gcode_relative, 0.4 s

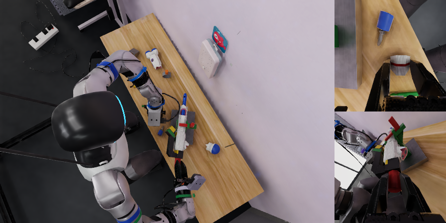R 213 -118 112, 18 96 -23, 66 -29 -69, 19. L 178 105 14, -10 -30 -95, -94 33 -1, 31. Camera 148 -161 1067, 8 26 -96, 95 -30 0

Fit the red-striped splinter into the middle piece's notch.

T1 G91 G1 X0.0 Y0.0 Z0.0 A0.0 B0.0 C0.0 S0.0
T2 G91 G1 X5.9 Y-2.3 Z43.4 A0.1 B0.4 C-0.6 S0.0
